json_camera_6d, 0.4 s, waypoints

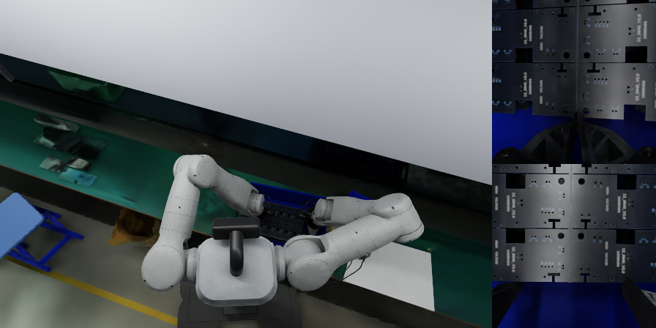R 275 296 1278, -19 44 88, 24 -85 48, 82. L 74 252 1302, 21 39 90, -21 91 -35, 5. Camera 1321, 1 -48 -88
{"right": {"position": [0.275, 0.296, 1.278], "rotation": [-0.952, -0.302, -0.057, 0.239, -0.846, 0.477], "gripper": 0.082}, "left": {"position": [0.074, 0.252, 1.302], "rotation": [0.954, 0.119, -0.274, -0.213, 0.914, -0.346], "gripper": 0.005}}

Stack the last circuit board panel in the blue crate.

{"right": {"position": [0.261, 0.291, 1.280], "rotation": [-0.946, -0.309, -0.099, 0.228, -0.849, 0.476], "gripper": 0.082}, "left": {"position": [0.087, 0.258, 1.299], "rotation": [0.945, 0.112, -0.306, -0.220, 0.912, -0.347], "gripper": 0.003}}
